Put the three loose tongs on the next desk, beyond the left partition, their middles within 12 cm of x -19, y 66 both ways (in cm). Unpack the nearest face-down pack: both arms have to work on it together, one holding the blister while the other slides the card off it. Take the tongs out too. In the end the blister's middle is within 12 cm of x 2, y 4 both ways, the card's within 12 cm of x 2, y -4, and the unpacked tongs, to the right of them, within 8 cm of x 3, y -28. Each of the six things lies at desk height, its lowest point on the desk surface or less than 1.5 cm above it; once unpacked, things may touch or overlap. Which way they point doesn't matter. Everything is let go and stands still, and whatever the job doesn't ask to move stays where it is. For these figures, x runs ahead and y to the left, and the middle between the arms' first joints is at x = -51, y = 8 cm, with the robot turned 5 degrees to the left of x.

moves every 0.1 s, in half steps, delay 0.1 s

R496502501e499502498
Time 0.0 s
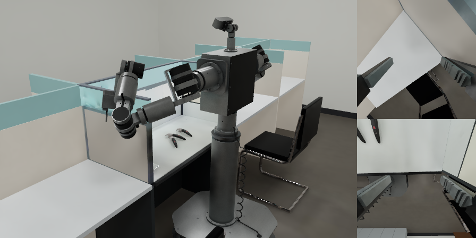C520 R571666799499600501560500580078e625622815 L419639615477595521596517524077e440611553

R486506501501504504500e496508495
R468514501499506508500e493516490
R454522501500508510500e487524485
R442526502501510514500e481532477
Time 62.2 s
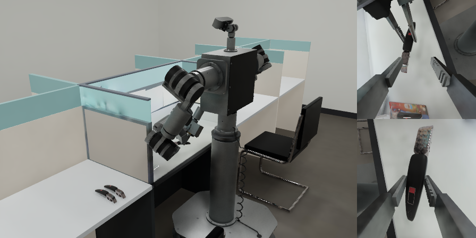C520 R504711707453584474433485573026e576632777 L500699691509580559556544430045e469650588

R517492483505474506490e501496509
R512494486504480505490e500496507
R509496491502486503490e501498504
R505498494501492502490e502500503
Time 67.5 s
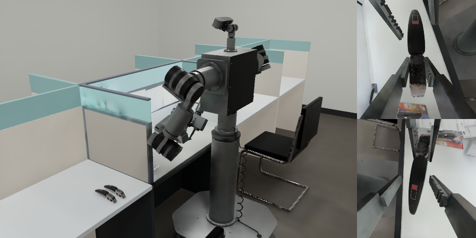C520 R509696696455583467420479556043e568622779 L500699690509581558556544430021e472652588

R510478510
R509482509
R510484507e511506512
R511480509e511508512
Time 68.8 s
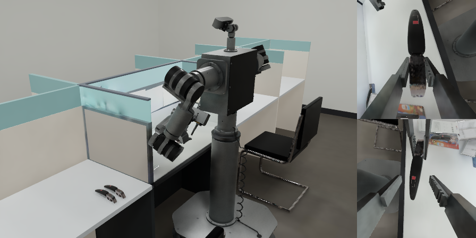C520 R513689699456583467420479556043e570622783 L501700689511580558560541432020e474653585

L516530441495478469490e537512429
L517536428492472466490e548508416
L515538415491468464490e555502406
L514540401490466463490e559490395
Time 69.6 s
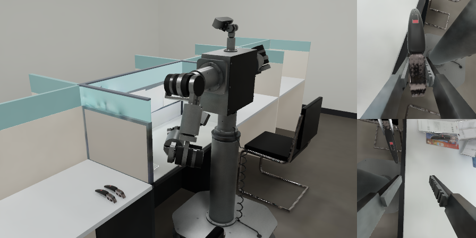C520 R513689699455583467420479556043e570622783 L505714651523579557595494470020e496648544

L495518350482460476490e551418396
L493510347481462481490e542408405
L490500351481466487490e533400416
L486492359480470490490e523398429
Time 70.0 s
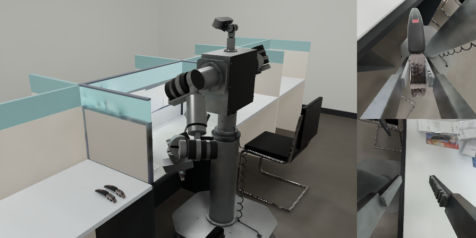C520 R513689699455583467420479556043e570622783 L503717618519582554597476502020e506630522

L482484370483474490490e512398442
L482478380484480495490e503400453
L483474399485482496490e496408464
L482474414488486497490e490418473
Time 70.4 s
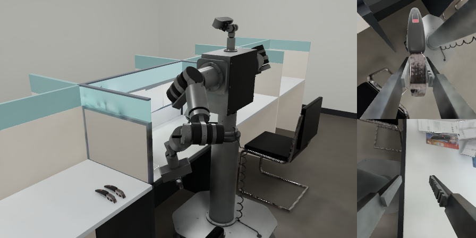C520 R513689699455583467420479556043e570622783 L498713592514588546593473524020e509609510

L483476433492490499490e487430482
L485480449493492500490e487446489
L490484463494496499490e490462493
L496490481e493478498
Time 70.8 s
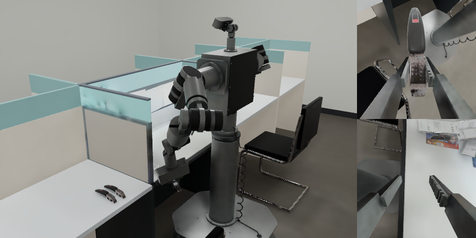C520 R513689699455583467420479556043e570622783 L495708578511590541591474532020e506596506

L498498494e497492500
hold
hold
hold
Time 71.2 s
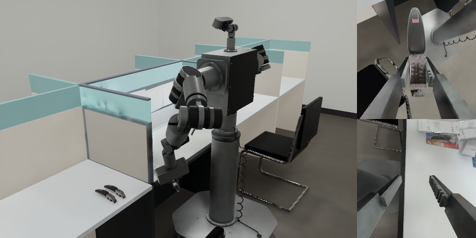C520 R513689699455583467420479556043e570622783 L494707577512591541591473533020e506594506

hold
L491504501500498503490e508508501
L463516507499492508490e518528504
L427528516498484514490e521554509
L397536528500478520490e523578518
L373538540500472524490e521596529
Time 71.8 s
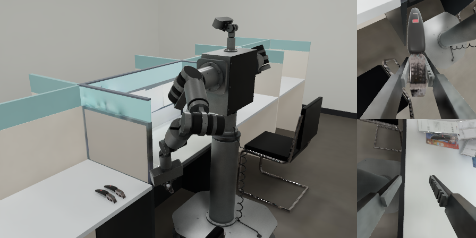C520 R513689699455583467420479556043e570622783 L482712579501592540589481541020e509602508

L358532549502468526490e513608542
L352522558504468526490e504610554
L355512566508468524490e493606562
L365500566511468522490e485596565
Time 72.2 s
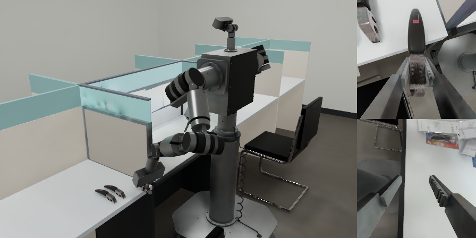C520 R513689699455583467420479556043e570622783 L452718589474589538578496562020e511624517

L386492561510472517490e480576561
L415490550508480511490e480556551
L448490530506490508490e488532531
L482496513e497512512
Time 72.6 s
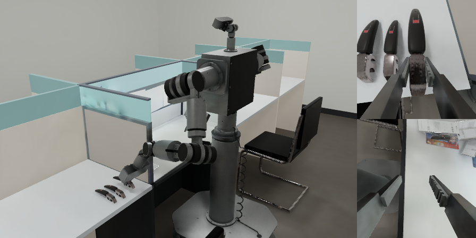C520 R513689699455583467420479556043e570622783 L430717600458582538566500575020e508639529

hold
hold
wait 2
L500512500
L500524500
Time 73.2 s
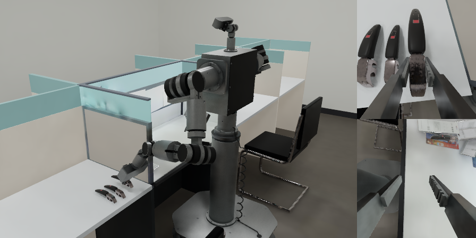C520 R513689699455583467420479556043e570622783 L429718601457582538565500576020e507640530

L500514500
L500512500
L500520500
L500512500
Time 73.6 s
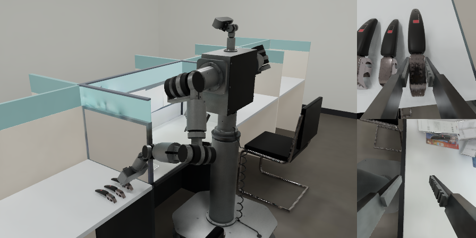C520 R513689699455583467420479556043e570622783 L429721601456582538565500576020e508641531

L498508501
L500514500
L500512500
L500508500
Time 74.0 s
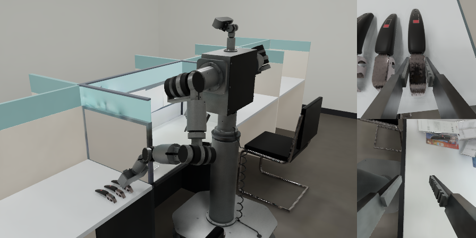C520 R513689699455583467420479556043e570622783 L429724601456582538565500576020e508642532

L500504500500500500516
L500500500500500500516
hold
hold
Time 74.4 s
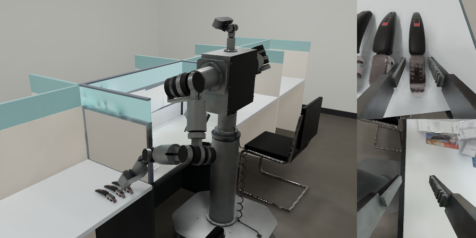C520 R513689699455583467420479556043e570622783 L429725601456582538565500576036e508643533

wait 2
L500490500
L501478502
L500476500500500500505
L499476498499500498505
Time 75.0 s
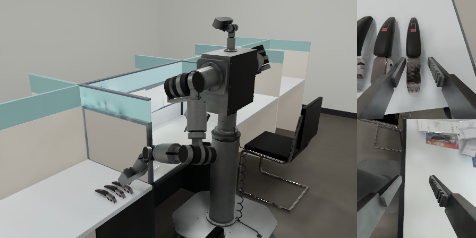C520 R513689699455583467420479556043e570622783 L429722602456581538565499576038e508642532

L500476500499500498506
L500476500500500500505
L502486499
hold
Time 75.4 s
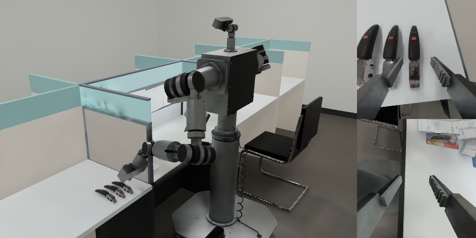C520 R513689699455583467420479556043e570622783 L429717602457582538566499576045e507641530

hold
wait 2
R498502501e501500502
R496504501497500500500e502500503
R492506499494500502500e505500506
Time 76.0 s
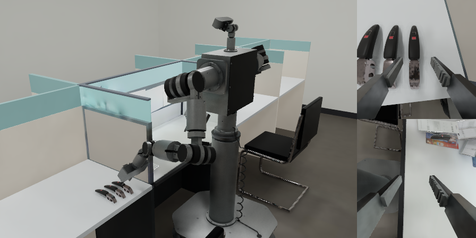C520 R512689699455583467420480557043e570622783 L429717602457582538565499576045e507640530

R489508498492498503500e504498509
R484510499491498501500e504498509
R480512500490500503500e505498511
R480512503487500502500e507498512
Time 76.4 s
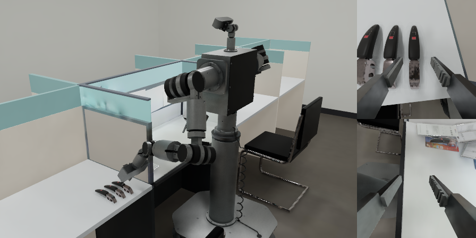C520 R509691699454580461420482557043e571621785 L429717602457582538565499576045e507640530

R479512505485498503500e509498516
R478512506484496505500e510498517
R479512508484496505500e510498517
R481510514484496505500e510498517
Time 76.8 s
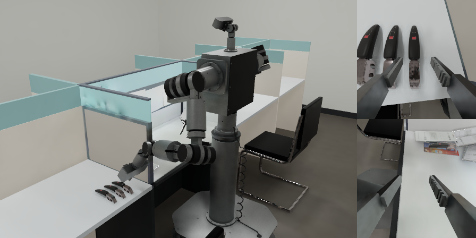C520 R505694699453574451419487557043e573621788 L429717602457582538565499576045e507640530

R483508520482496506500e511496519
R485506523482496506500e513496521
R490504527483492507500e514498519
R496502528482492506500e514496519
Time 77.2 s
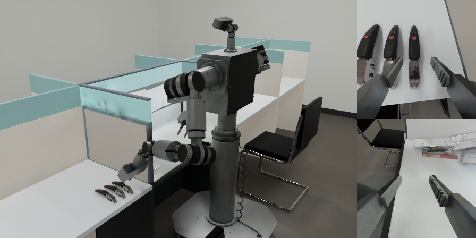C520 R501695704452564440418491556043e576620792 L429717602457582538565499576045e507640530

R502500533484492505500e514496519
R507496537482490506500e514496519
R512494541482490506500e516496518
R518490541482490503500e516496518
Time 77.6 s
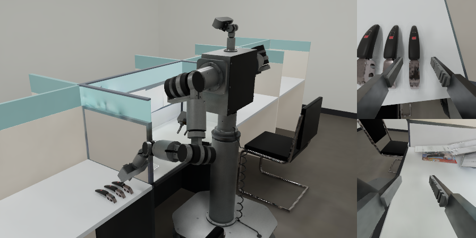C520 R502695711455553428414495551044e579620796 L429717602457582538565499576045e507640530

R524488540485488503500e515496517
R528488542485488503500e515496517
R532486544484490502500e515496517
R535484541487490502500e515496517
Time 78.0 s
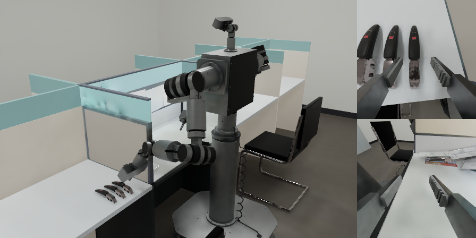C520 R507692720460542419410499544044e582619800 L429717602457582538565499576045e507640530

R534484540488490501500e513496515
R535486538490490500500e513498511
R533484535490490500500e513498511
R530484530490492500500e509498509
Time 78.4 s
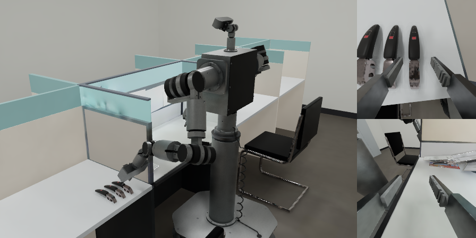C520 R515689728466535412407502537044e585618803 L429717602457582538565499576045e507640530

R529488526492494499500e508498507
R523490521494494499500e508498507
R516492515e505498504
R510496507497498500500e502498503
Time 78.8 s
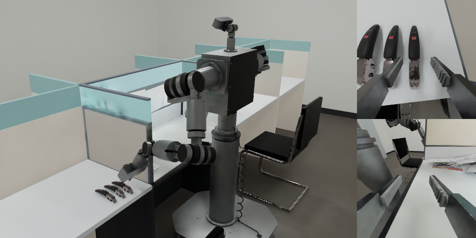C520 R520686733471530409405504532044e587618804 L429717602457582538565499576045e507640530

R502498503e499502498
hold
hold
hold
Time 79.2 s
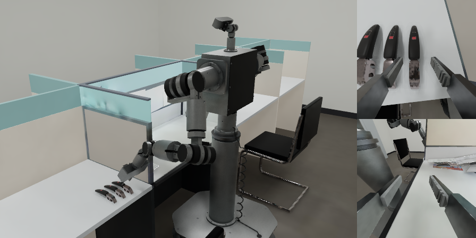C520 R521686734471530409405505532044e587617805 L429717602457582538565499576045e508640529

hold
L518502501502502499500e507492492
L569502507510510493500e523468471
L627498511518518487500e538438447
L666486510525520480500e541414438
L672472508526518474500e536406441
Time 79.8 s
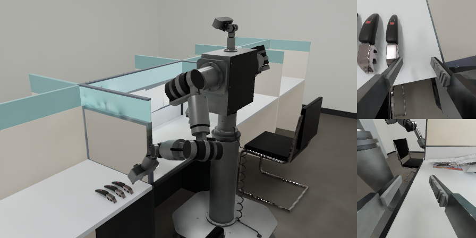C520 R521686734471530409405505532044e587617805 L449716604466580550571487569045e513631523

L648464506522510476500e524416455
L591472503514504485500e513444473
L534488500504502495500e505478489
L506498498
